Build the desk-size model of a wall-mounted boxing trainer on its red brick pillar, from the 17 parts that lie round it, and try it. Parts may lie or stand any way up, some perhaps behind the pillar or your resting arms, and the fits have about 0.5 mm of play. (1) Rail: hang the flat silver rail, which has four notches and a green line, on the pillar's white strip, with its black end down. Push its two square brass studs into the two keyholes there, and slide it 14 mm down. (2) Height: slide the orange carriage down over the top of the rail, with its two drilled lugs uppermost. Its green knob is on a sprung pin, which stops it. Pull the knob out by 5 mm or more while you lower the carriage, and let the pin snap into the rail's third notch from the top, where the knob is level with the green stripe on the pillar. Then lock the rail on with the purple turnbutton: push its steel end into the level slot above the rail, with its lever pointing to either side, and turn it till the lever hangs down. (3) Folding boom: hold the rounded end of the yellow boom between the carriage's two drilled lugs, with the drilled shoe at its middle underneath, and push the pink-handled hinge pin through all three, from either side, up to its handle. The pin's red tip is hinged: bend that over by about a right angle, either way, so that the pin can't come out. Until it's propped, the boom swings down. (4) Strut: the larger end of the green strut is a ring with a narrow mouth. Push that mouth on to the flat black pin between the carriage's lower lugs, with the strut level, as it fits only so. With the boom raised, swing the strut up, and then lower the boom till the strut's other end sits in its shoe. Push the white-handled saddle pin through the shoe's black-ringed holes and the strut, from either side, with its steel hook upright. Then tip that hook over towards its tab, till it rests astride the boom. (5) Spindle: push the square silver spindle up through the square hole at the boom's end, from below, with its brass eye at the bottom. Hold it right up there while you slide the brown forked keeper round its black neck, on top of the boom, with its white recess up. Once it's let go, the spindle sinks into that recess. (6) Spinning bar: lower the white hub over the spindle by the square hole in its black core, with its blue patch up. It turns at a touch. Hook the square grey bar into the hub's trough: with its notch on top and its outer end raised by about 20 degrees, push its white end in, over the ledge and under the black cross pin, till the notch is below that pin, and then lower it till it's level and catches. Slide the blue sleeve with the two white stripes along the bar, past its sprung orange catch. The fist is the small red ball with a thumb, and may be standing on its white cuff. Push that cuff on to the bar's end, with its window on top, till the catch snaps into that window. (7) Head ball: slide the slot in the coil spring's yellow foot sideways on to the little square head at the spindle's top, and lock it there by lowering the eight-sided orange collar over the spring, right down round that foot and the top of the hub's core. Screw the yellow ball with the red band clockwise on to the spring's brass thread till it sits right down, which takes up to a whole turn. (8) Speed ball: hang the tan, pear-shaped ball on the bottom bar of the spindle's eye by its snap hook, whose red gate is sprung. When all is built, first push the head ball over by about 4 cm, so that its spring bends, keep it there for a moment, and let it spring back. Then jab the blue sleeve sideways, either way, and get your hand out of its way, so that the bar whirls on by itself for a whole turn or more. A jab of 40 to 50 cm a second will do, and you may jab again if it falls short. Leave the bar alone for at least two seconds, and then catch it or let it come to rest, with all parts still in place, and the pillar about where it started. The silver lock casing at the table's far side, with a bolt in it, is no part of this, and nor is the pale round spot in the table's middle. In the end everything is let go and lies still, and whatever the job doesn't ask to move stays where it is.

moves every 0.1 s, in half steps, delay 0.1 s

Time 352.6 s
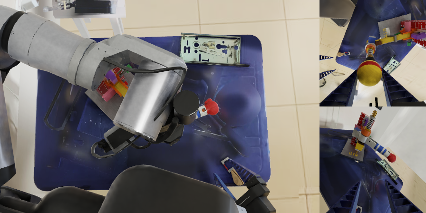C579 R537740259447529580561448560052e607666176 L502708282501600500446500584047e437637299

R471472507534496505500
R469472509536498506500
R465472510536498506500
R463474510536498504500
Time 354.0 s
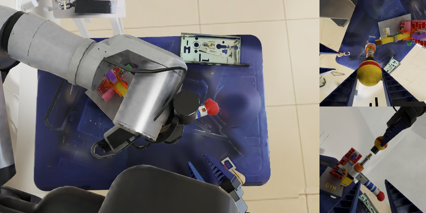C579 R521727263444481580565429528052e596691176 L502708282501600500446500584047e437637299

L498508498
L500512500
L500512498e503490497
L500508498e501484496
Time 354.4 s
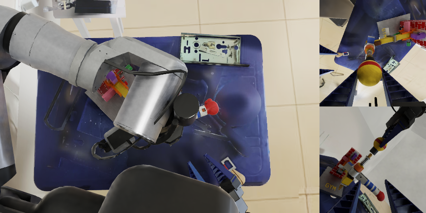C579 R521727263444481580564429528052e596691176 L502710282501600501446499584047e437637299

L498504502
L500506500
L500508500
L500512498
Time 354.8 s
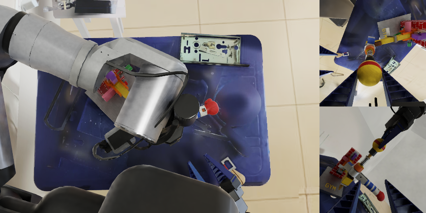C579 R521727263444481580564429528052e596691176 L502711282501600501446499584047e437635299

L500514498
L500514498e503492497
L500510498e503486495
L500500500
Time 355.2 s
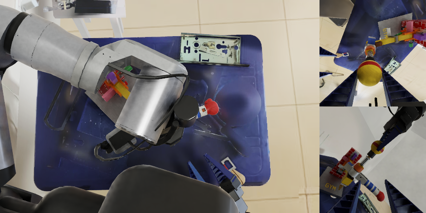C579 R521727263444481580564429528052e596691176 L503713282501600501446499584047e438635299

L500500500
hold
hold
hold
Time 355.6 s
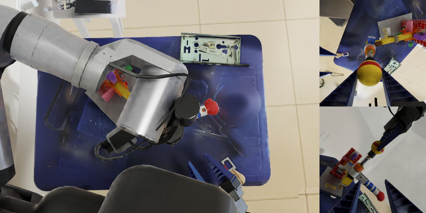C579 R521727263444481580564429528052e596691176 L503713282501600501446499584047e438634299

L500502500500548500490
L500502500502594500490
L498500500500600500490
L500500498500602502490
L500500500500602502490e502536508
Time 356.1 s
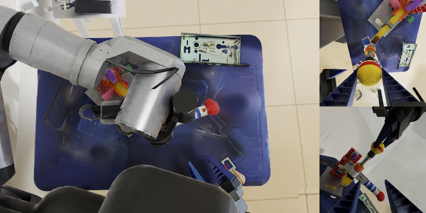C579 R521727263444481580564429528052e596691176 L502713282501600502511498599047e437637299

L502504500500604502490e506540509
L504506499500604500490
L502504500500602500490
L500502500500602502490
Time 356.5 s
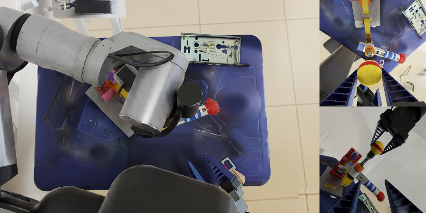C579 R521727263444481580564429528052e596691176 L503714282501600502580498560047e438643301

L500502500500604502490
L500502500500604502490
L502502500500602502490
L502502500500582500490
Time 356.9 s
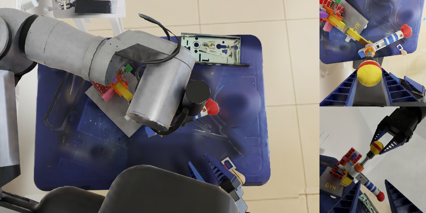C579 R521727263444481580564429528052e596691176 L502714282501600502598499482047e440645301

L502500500500560500490
L500500500500556500490
L502500500500558500490e506486499
L502504500502558502490e506484499
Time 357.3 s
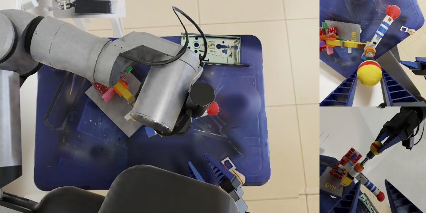C579 R521727263444481580564429528052e596691176 L502714282501600501577500436047e442646301

L500504502502556502490
L500502500500558500490
L500502500500558500490
L500502498500558502490
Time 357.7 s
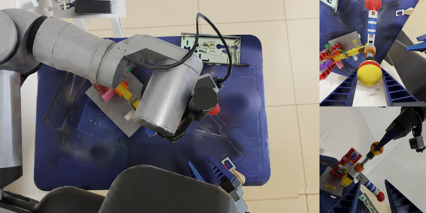C579 R521727263444481580564429528052e596691176 L503714283501600501541501409047e443644301

L500500498500558502490e503486497
L500500500500558500490e500484498
L500500500500500500490
L500500500500500500490
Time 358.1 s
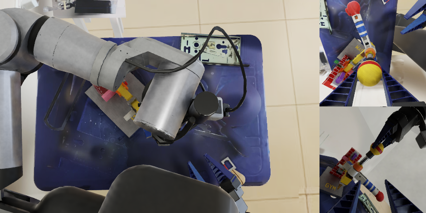C579 R521727263444481580564429528052e596691176 L503714282501600501507501400047e444643301

L500500500500518500490
L500500500500506500490
hold
hold
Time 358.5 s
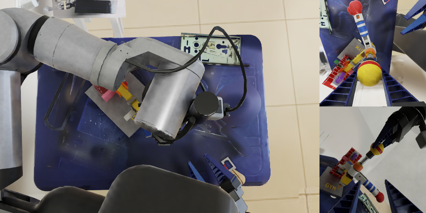C579 R521727263444481580564429528052e596691176 L503714282501600500503500400047e444643300

hold
R515508494492502500500 L500500500500500500514
R530518489485504499500 L500500500500500500514
R545530483477504497500 L500500500500500500511
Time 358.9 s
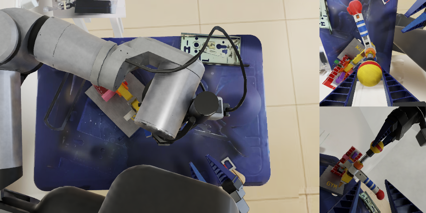C579 R523728262444484581565430530052e597689176 L503714282501600501503501400054e444643300

R553538482470506496500
R540528487479504497500 Le497480497
R536532488476506495500 L487498499e485476497
R546544487468508495500 L472496502
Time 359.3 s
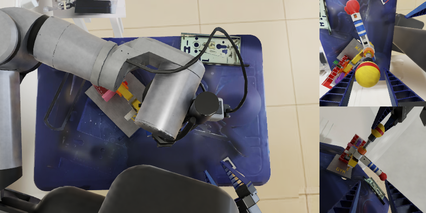C579 R533735258447501585564435540052e602680174 L502714282501600500503500400060e443641300

R542546488464508494500 L457498500498506498500
R537544492465508492500 L447498502495514495500
R527540494466510493500 L469500507492522492500
R526542496466510493500 L492502510491530490500
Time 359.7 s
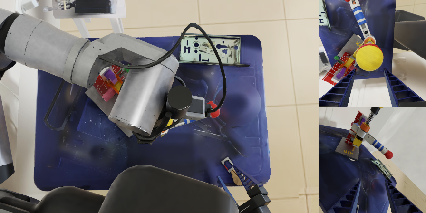C579 R541746256454526585564444553052e604672173 L494714283503600499494499400060e433641300

R518536500468510493500 L499504513491532488500
R516534500468510493500 L497504515491530488500
R513530501468512495500 L499502515491530488500
R513530501468512493500 L499502515493530485500
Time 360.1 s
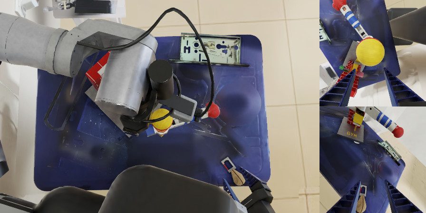C579 R546756255463550578565454560052e605669172 L493714286510599491469494405060e425644299

R509530502466512493500e522498552 L499502515493530485500
R508532500464512494500e525502566 L499504515493530485500
R506528499463512492500 L502502516494528485500
R504524501465510492500 L499502515496528484500
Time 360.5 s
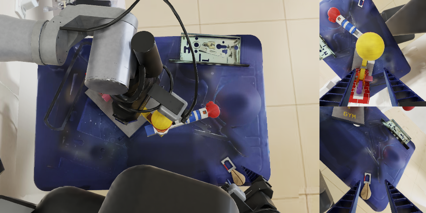C579 R550763255474571566569466564052e608670180 L492715289517597483446495416060e418647298

R501518504468510493500 L499502515496530482500
R503518505470510493500 L499502515496530482500e476528493
R503516505470510493500 L500500510497514488500e487522497
R505514505469510491500
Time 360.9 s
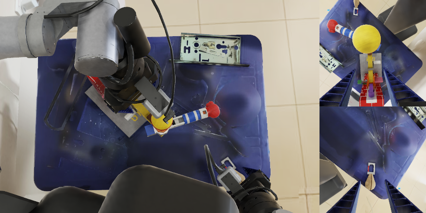C579 R551769254484587547573479565052e609674194 L492716292523594477429500430060e414651297

R506512507469510491500
R508512508469510489500
R511510512471510488500
R510510510471510488500
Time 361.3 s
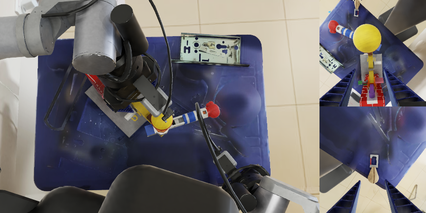C579 R553772253494597524577490563052e607681208 L492716293524594476429501430060e413652297

R510508508468508487500
R510508508469508489500
R507504511484506493500
R508504506484504491500
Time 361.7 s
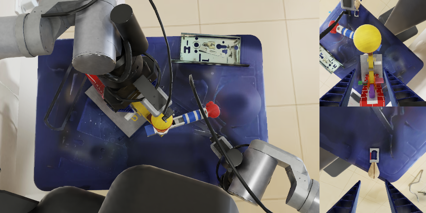C579 R554774253502600502580497560052e601686222 L492716293525594476429501430060e413652297

R507504496471506488500 Le504512501
R509504504468506485500 Le504514501
R511504504468506485500
R507504503482504492500
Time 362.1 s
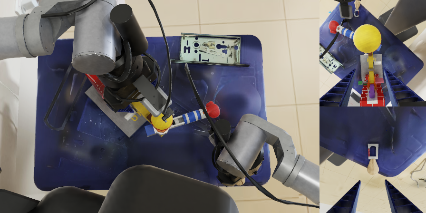C579 R556775253511597480582502558052e595689232 L492715293525594476429501430060e413653297

R505502503e497490515
Re504488507
hold
hold
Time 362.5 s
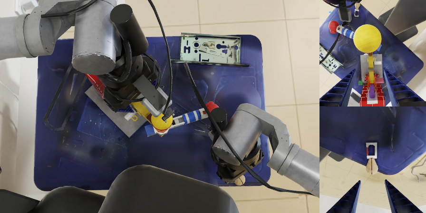C579 R556776253513596476582503557052e592689236 L492715293525594476429501430060e413653297

hold
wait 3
R502512498495502507500
R503524495491504512500
R509532494491508512500
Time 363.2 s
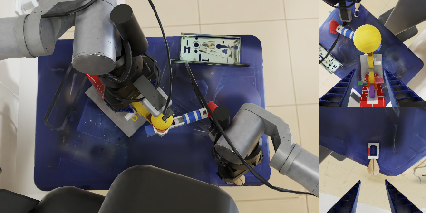C579 R556777253509596473582508556052e593689235 L492716293525594476429501430060e413654297

R505534495492506512500
R507530494492504510500e500502500
R503524495494504508500e498500502
R504514499
